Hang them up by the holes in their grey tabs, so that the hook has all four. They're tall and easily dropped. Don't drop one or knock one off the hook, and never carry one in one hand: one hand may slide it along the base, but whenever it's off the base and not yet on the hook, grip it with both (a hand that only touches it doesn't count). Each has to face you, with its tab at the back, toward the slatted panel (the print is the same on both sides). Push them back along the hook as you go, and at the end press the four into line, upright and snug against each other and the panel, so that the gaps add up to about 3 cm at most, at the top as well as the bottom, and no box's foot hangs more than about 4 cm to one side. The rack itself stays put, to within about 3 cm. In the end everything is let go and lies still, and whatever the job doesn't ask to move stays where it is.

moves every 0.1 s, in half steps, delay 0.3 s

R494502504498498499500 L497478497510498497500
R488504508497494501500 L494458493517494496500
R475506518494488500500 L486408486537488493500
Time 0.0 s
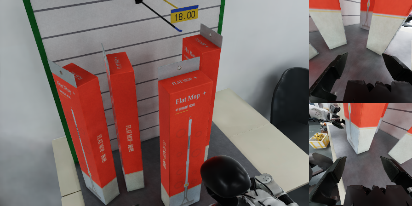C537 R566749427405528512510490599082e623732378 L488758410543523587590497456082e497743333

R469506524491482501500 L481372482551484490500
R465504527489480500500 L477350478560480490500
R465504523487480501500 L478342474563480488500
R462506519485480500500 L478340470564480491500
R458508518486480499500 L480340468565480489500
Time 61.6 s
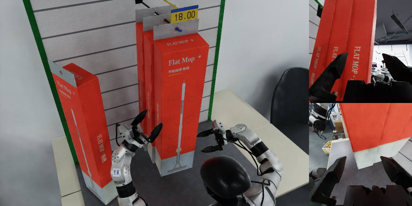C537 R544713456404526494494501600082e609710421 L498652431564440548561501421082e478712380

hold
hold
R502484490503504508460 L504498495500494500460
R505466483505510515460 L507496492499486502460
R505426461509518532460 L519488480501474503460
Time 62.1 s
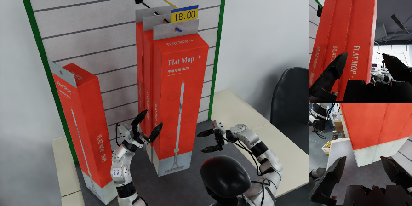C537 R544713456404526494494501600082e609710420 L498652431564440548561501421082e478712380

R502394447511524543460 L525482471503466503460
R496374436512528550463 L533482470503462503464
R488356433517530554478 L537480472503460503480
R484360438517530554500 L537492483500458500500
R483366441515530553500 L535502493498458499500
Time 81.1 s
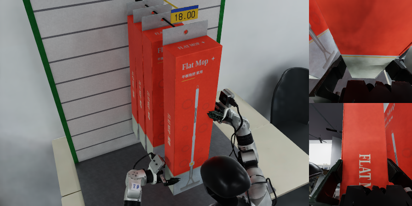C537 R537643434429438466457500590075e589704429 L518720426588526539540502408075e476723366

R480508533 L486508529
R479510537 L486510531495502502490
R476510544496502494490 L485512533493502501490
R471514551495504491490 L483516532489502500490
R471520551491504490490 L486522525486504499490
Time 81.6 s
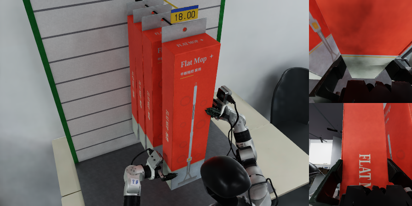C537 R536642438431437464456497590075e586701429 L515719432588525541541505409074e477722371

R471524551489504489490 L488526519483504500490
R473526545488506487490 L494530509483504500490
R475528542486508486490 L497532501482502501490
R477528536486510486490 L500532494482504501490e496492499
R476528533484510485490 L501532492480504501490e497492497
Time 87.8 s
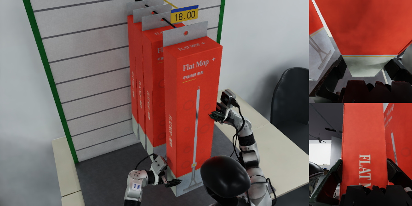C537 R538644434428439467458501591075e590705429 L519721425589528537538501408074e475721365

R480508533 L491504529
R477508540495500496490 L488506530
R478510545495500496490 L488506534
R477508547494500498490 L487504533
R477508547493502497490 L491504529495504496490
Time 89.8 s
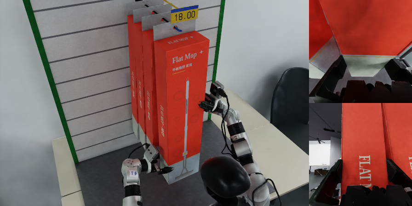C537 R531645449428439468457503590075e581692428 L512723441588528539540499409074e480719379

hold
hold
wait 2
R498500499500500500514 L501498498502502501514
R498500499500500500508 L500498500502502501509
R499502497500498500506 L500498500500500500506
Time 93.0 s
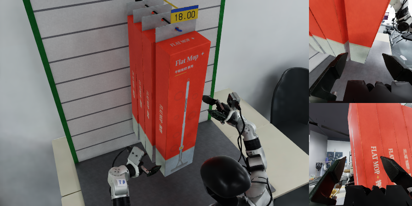C537 R544653449422439489484502599082e597711426 L496712434572527564567501426082e473714364

hold
hold
hold
hold
hold
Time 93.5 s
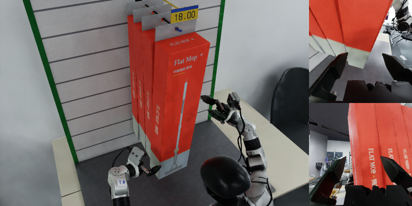C537 R544653450422439489484502599082e597711426 L496712434572527564567501425082e473714364

R500498494500506500460 L506482496508496497460
R501496487500512500460 L511466494514490493460
R499490471503524499460 L525424486528480483460
R498484461504534501460 L535392484539472477460
R494486457504540501463 L543372478546468475463
R490486455504540501478 L544358477551468475480
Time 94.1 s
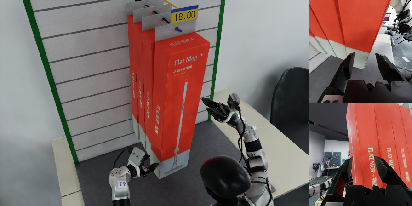C537 R544654449421439494489504599044e598712426 L496709433569523569570502429043e473715362

R479488461502540501500 L545364473549468474500
R473490470500542500500 L542378470547468474500
R470490477500542500500 L541388473545468473500
R471490482500542500500 L539392479545466473500
R468496487500544500500 L536392495542466471500
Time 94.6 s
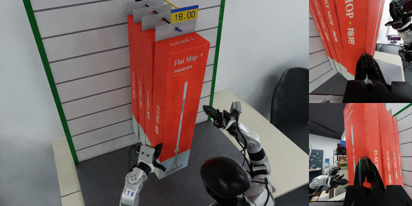C537 R541651441422440517520502598000e601715424 L505683430550487586587510451000e473717360

R468502494498546499500 L532396511538466470500
R468510498499540497500 L522414526530470473500
R471514501497534497500 L512432535523472479500
R476514523497522497500 L491470548509480488500
R478510534499512497500 L480494555500488494500
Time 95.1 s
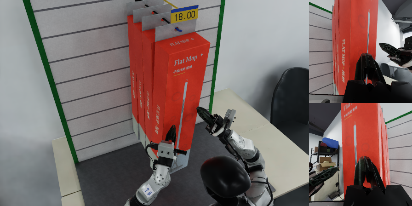C537 R535648436431438538548500588000e595711427 L516655425524446581597508476000e476713374

R479508558498506499500 L468510565495494496500
R476504566 L468508569
R475506574 L467508573
R475506574 L465512577
R477508584498508499500 L465514577
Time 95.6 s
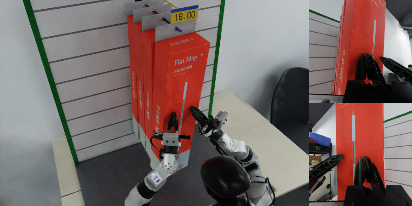C537 R529650440435439546557500582000e590710428 L515648433514439578599503485000e481709384

R476512592494512498500 L465520583494494500500
R483518581493514497500 L470524570491494501500
R489524571490514494500 L476530559487492499500
R501526541490514494500 L488532530485494500500
R509526521488514493500 L496532509486492499500
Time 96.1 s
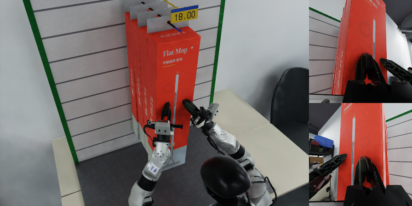C537 R523648450435435539553498585000e586711428 L510646444514435574599502483000e483711387

R509526521488514493500 L497532507486494499500
R507522525490510494500 L495526513488496497500
R500518539491508496500 L486520529492496499500
R494520552493510497500 L481520542492496499500
R492520553491510496500 L481522542492496499500
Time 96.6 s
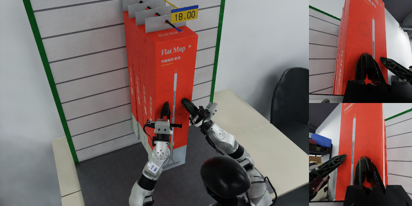C537 R523649451435436541555498583000e585711428 L510647446513436576599503485000e483711388

R493522549491512494500 L483522538490494498500
R496536543490512492500 L486536531490494498500
R497546540490512494500 L486548529487494499500
R499552536488512493500 L488552525487494499500
R499554536488512491500 L488552525486492499500
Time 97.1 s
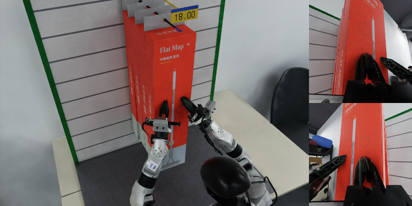C537 R522648453435435539554498584000e584711428 L509647448515435575599503483000e484711388

R496550537487512488500 L489546528486492499500
R493544538487512488500 L489540528486492499500
R491540538487512488500 L489536528485492500500
R492538536487510488500 L489534528486494499500
R492538536487510488500 L489534528486494499500
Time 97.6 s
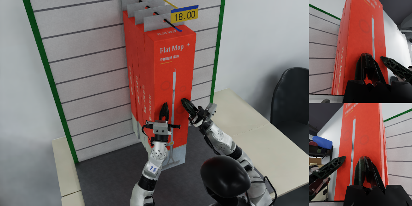C537 R523650453437433539554498584000e585714428 L509650447514434574599503483000e484714388

R492538536487510488500 L489534528487494499500
R492538536487510488500 L490532526487494501500
R492538536487510488500 L490530526487494499500
R492538536487510488500 L490530526486494499500
R492538536487510488500 L490530524486494499500
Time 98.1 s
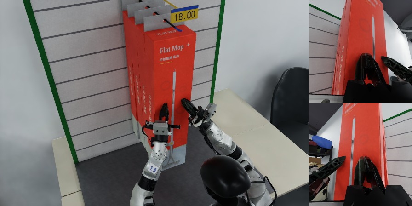C537 R523651453437433539554498584000e585714428 L509650448514434574599502483000e484714388

R492538536487510488500 L490530524487494499500
R492538536487510488500 L490530524487494499500
R492536536487510490500 L490530524487496499500
R492536536487510490500 L490530524487496499500
R492536536487510488500 L490530524487496499500
R492536536487510488500 L490528524487496499500
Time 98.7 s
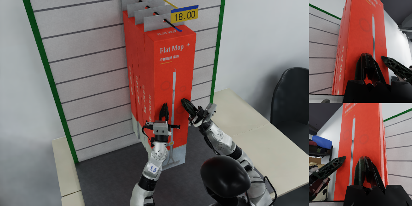C537 R523651453437433539554498584000e585714428 L509650448514434574599502484000e484714388

R492536536487510488500 L490528524487494499500
R500500500500500500500 L500500500500500500500
hold
R499502502
R498504506 L499502504
R497506507 L499504504
R497506507 L499504504
R496510526492508493500 L493504517490496498500
R495516545484514485500 L488506530481494499500
R494512547486514486500 L487504532484494498500
R494512541487510490500 L488506525488496497500
R497528533490508494500 L488520519493496497500
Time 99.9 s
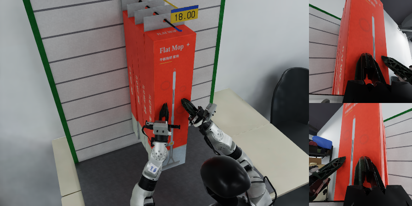C537 R523650454437434540555498584000e584714428 L509650448514435575599503484000e484714388

R498538532489508496500 L491532516493496497500
R499542530491508496500 L492536514493496497500
R499546530490510494500 L492538514492496499500
R499544530490510492500 L491534518489496500500
R496540531488510491500 L491530518489494500500
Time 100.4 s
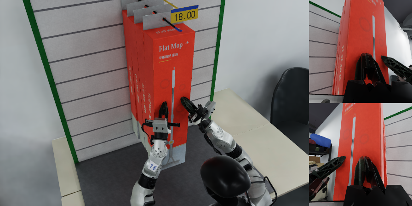C537 R523650455436435541555498583000e584712428 L508650449514436576599502484000e484713388

R494536532489510489500 L490528520489494500500
R494534532489510489500 L491526518489494500500
R494534530488510491500 L491526518489494500500
R494534530488508491500 L493526519489496500500
R494534530488508491500 L493524519489496500500
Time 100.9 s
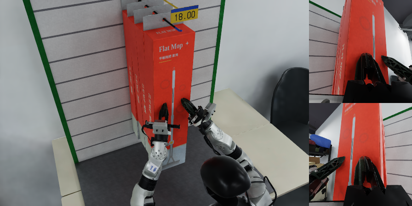C537 R523651455437434541556498583000e585714428 L508651449513436576599501484000e484714388

R494534530489508489500 L491524518489496500500
R494534530489508489500 L491524518489496500500
R494534530488508491500 L491524518489496500500
R494532530488508491500 L491524518489496500500
R494532530488508491500 L491524518489496500500
R494534530488508491500 L491524518489496500500
R500500500500500500500 L500500500500500500500
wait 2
R499504504
R505518498494506493540 L504512489494498500540
R513530490487510488540 L510520476489496500540
R531526476484508487540 L506516453486496499540
R546516465485506490540 L500506435486498499540
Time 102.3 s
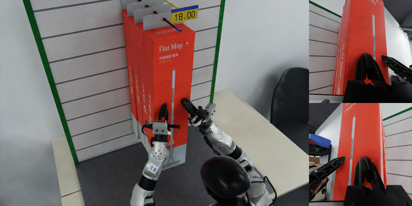C537 R523652454436434540555497583005e585714428 L509651449514436576599502484005e484714387

R561512455487496488540 L494502418487506499539
R570510448492488488526 L492502406489514500524
R563506456495484491510 L492500417494518500508
R549504464495484496500 L497498432498520499500
R529498477498488499500 L502490458503516499500
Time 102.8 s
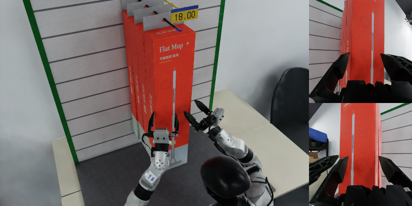C537 R532657449432445549559500581076e594714426 L507656439511447584599501487077e479714380

R514496486502492501500 L504486474504510500500
R503496493 L506486485506506500500
L506488490504504500500
L506490491
L505490493
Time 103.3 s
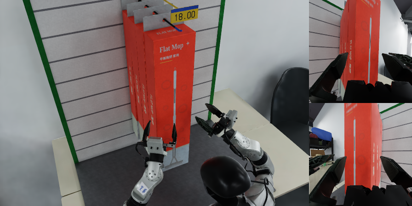C537 R540658444427449546553500585081e604714423 L505658430518451585598500480081e475714371

L504492495
L501494496
hold
hold
hold
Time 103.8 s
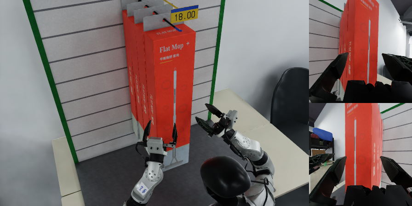C537 R540658444427449545553500585081e604715423 L505656429519450584598500479081e475714371

hold
hold
hold
hold
hold
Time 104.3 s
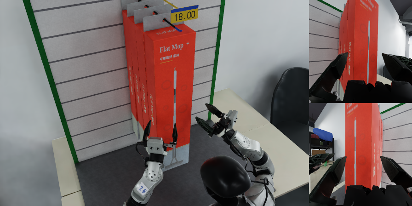C537 R540658444427449545552500585081e604715422 L505656429519449584598500478081e475714371

hold
hold
hold
hold
hold
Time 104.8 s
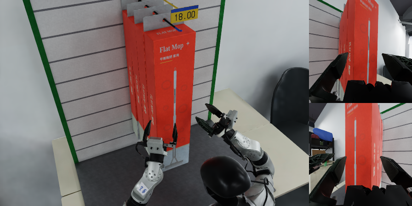C537 R540658444427449545552500585081e604715422 L506656429519449584598500478081e475714371

hold
hold
hold
hold
hold
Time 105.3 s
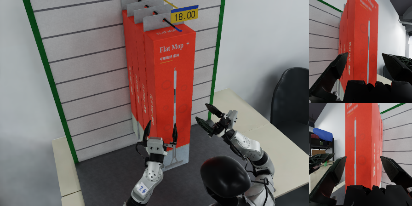C537 R540658444427449545552500585081e604715422 L505656429519449584598500478081e475714371

done
